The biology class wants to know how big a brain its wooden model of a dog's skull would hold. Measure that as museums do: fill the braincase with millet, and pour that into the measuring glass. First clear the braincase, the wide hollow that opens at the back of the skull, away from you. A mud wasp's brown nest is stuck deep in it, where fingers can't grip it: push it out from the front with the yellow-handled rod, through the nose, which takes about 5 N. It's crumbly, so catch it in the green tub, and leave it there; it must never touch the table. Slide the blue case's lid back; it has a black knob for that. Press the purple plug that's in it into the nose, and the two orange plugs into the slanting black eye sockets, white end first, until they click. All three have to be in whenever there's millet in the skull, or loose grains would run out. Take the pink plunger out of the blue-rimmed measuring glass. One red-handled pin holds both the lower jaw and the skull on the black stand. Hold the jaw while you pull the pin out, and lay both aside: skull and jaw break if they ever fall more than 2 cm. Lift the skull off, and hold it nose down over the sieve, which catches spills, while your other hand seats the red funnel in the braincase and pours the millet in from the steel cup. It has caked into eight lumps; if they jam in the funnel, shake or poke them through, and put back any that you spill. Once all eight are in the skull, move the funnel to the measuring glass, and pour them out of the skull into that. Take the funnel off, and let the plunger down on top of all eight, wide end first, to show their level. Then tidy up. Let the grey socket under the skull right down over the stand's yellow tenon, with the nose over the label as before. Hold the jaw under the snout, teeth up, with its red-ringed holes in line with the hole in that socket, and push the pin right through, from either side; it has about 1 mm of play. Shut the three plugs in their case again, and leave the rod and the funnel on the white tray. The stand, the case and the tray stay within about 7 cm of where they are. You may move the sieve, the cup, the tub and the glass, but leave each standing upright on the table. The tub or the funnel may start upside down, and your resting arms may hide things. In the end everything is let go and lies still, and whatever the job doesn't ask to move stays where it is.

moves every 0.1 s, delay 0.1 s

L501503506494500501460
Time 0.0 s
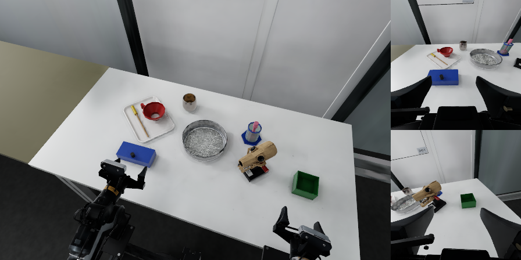C554 R587684297533526591590521461100 L443692348524539589596505472100

L503505512488500503460
L504503517484500504460
L505499519483500504463
L504499519481500504476
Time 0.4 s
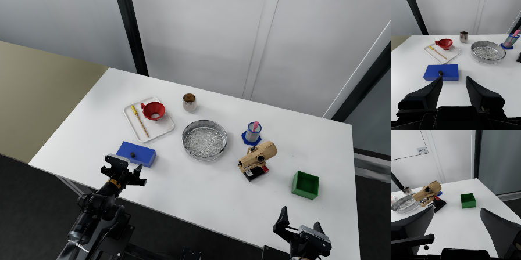C554 R587684297533526591590521461100 L444695351522554581596504471044

L503500517480500504492
L496503523480497502500
L491506529480494499500
L486508535485491497500
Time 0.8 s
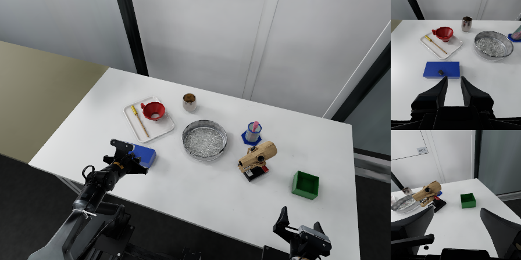C554 R587684297533526591590521461100 L444695357517572567596503473029

L484508538489490496500
L483508539492489495500
L488504529497492497500
L488503530498492497500
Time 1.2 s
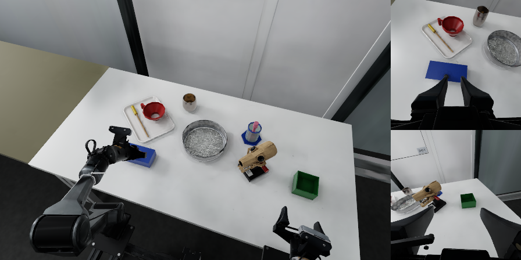C554 R587684297533526591590521461100 L439699368513581557598496483029

L486505534496490497500
L483505541495488496500
L483506544495487496500
L483507544495487496500
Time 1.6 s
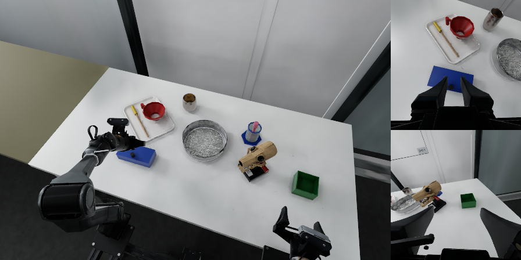C554 R587684297533526591590521461100 L435701379511584553599491494029

L483507544495487496500
L484507543495487496500
L485508542494488496500
L486510540493488496500
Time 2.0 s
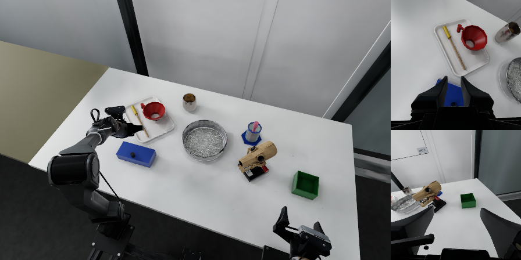C554 R587684297533526591590521461100 L430704394507587550599487508029

L488510540493489496500
L489510540493489496500
L489510540493489496500
L489510540493489497500
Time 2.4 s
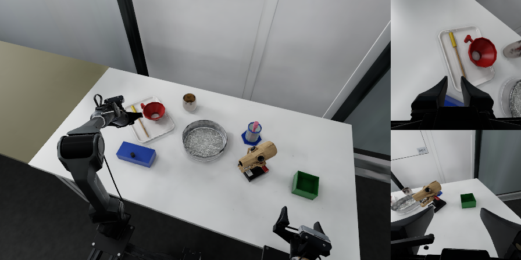C554 R587684297533526591590521461100 L427707408505590544596484521029

L490510539493489497500
L491510539493489497500
L493509539493489496500
L494509536493490497500
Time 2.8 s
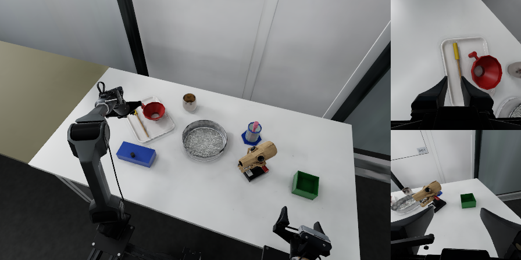C554 R587684297533526591590521461100 L424710423503592538593483533029

L496508530494492497500
L497507524495494498500
L498505514497496499500
L499504511497497499500
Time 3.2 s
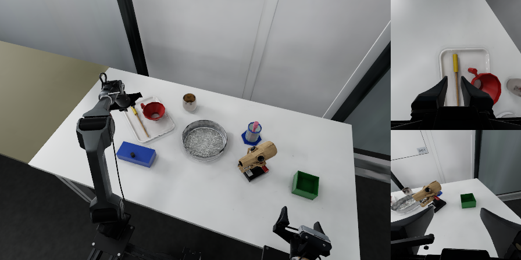C554 R587684297533526591590521461100 L422712433503594534589482542029

L499503511497497499500
L500503512497497499500
L500503510498497499500
L500503508498497500500
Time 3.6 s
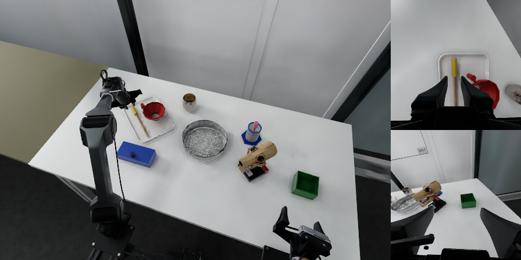C554 R587684297533526591590521461100 L422713437503595532587482545029

L500503507498498500500
L500503507498498500500
L500503507
L501502505
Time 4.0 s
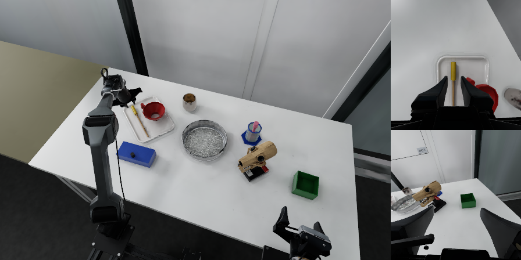C554 R587684297533526591590521461100 L421714440503595531586482548029

L501502502
hold
hold
hold
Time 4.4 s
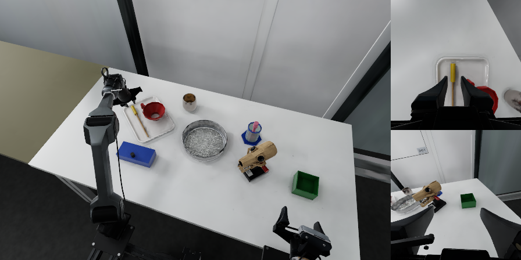C554 R587684297533526591590521461100 L421714441503595531586482548029

L501510501498499500500
L501520503
L501526504
L501525505
L500520507
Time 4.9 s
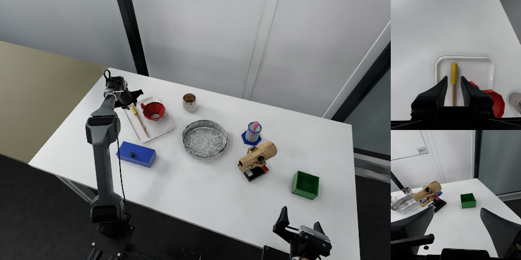C554 R587684297533526591590521461100 L422720441503596528585483549029

L500511506
L500509506
L500508506
L500508507
